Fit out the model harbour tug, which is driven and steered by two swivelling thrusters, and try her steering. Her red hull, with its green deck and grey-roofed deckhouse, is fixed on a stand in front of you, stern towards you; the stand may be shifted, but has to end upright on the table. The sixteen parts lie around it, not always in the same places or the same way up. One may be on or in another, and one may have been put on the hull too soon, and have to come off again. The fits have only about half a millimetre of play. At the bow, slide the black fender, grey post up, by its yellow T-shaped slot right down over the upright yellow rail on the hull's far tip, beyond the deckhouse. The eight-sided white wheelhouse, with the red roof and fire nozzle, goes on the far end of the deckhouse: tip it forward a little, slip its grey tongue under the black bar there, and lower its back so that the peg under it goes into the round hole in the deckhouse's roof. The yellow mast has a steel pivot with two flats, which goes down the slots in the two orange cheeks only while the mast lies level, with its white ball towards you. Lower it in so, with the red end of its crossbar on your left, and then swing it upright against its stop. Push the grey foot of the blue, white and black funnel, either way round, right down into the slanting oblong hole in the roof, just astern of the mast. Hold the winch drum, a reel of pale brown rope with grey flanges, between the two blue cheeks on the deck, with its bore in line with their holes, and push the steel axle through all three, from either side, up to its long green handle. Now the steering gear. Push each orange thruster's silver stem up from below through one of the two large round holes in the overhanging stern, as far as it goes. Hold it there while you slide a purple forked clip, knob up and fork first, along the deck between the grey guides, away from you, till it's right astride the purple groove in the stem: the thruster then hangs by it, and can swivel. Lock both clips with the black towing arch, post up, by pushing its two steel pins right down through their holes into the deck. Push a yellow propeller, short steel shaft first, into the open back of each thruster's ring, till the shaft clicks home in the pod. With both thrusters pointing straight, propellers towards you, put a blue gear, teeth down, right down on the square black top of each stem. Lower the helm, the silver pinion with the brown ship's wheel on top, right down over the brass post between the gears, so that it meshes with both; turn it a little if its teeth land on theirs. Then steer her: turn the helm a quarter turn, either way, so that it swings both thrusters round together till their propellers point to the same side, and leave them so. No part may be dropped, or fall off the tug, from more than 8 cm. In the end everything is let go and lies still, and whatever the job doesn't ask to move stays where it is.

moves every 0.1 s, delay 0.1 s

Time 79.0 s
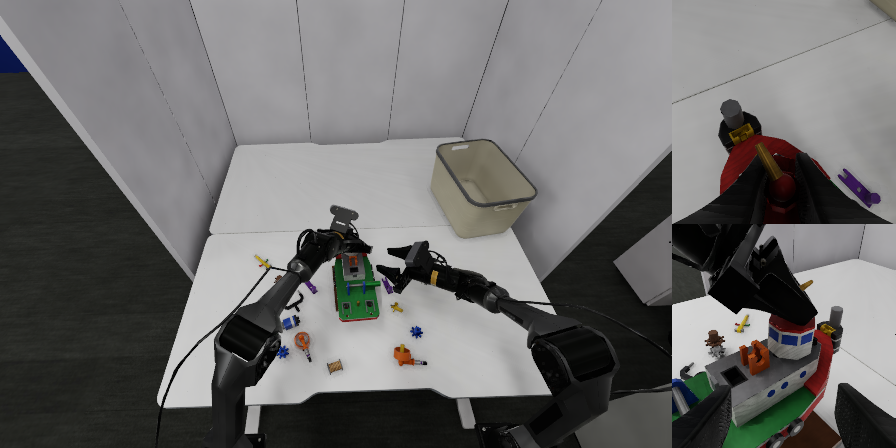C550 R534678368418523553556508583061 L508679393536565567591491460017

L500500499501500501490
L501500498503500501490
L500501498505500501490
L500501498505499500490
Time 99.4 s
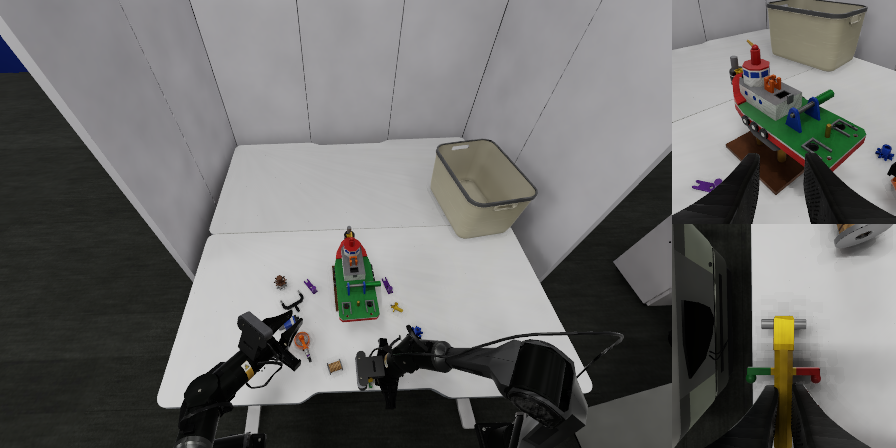C550 R526725304469595499504503600010 L474666326559519578580496441027

R508482493482530510491 L538509499505518511500
R509487491478536512491 L554515499507525516500
R507488493477539513491 L566524492509530520500
R505486497478540514491 L571529486510532521500
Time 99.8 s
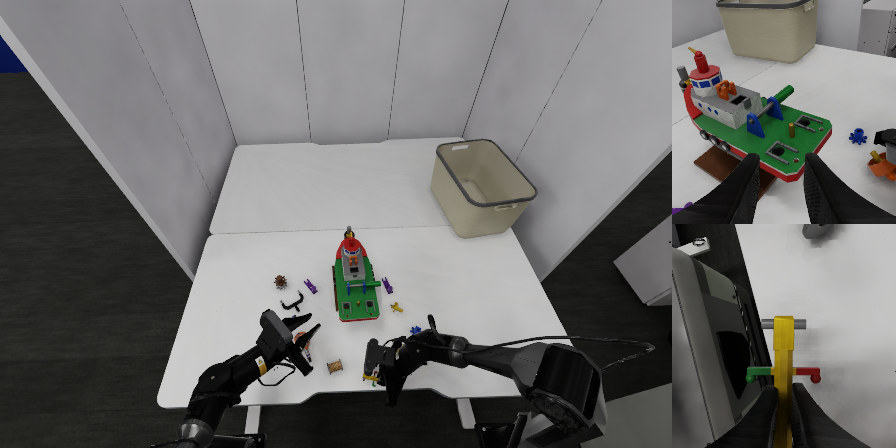C550 R529720302461592493530520593010 L485667325571521567568506427027

R503484502480540515491 L569533477510531521500
R503483507481540516491 L565535471511530520500
R504483512483540516491 L549530473509523516500
R506483517484541516491 L536523478507517512500
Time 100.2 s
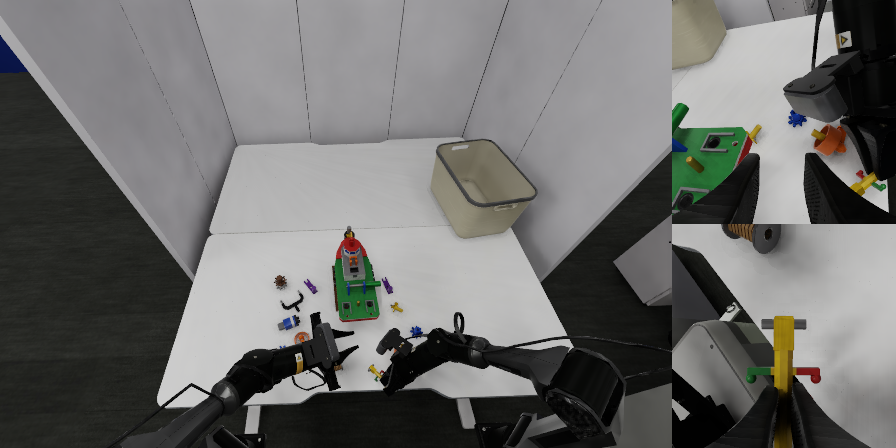C550 R532717301443582495565549558009 L513679316585536537528528408027

R509483522485541516491 L519513489504509507500
R511483525486542516491 L509507496501503503500
R511483525484541514491 L504503501
R510482523482540513491 L503502502
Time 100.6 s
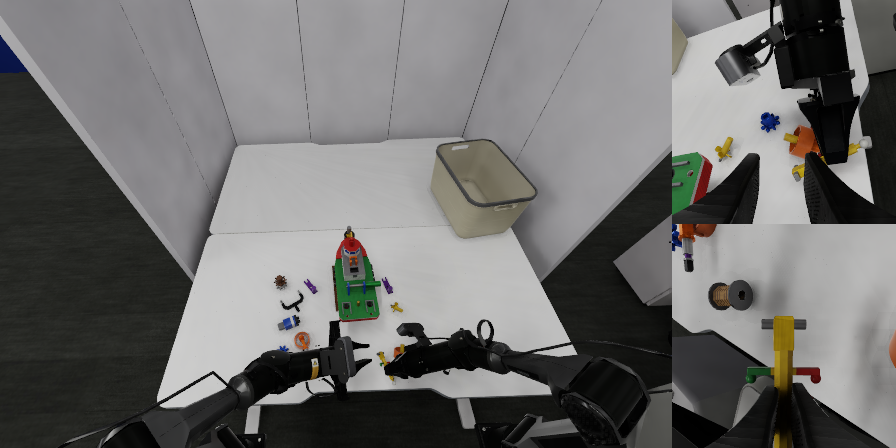C550 R535713306432573509573567514009 L520683311586541529516534407027

R504480518477537511491 L502503501
R499479512473535511491 L502502501
R496478508469534510491 L501502501
R494476508469533510491
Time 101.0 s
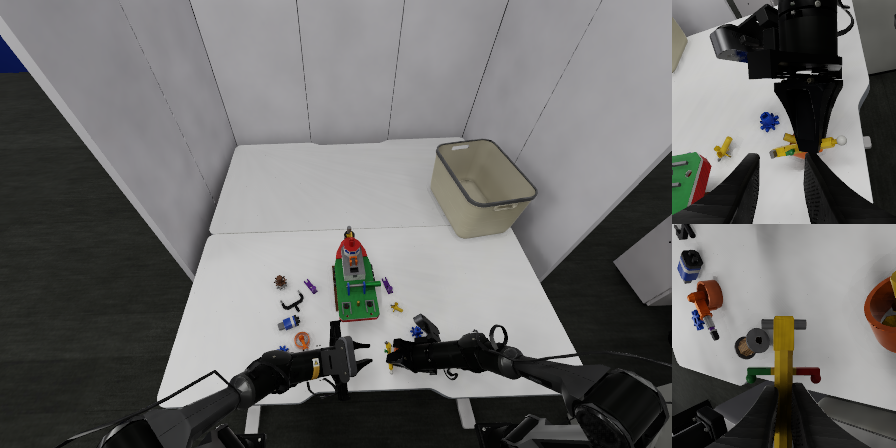C550 R535708309430569519561571466009 L520684311586541530516533407027

R493475507468532510491
R493475506468531510491
R494475505469530510491
R494475504470529510491
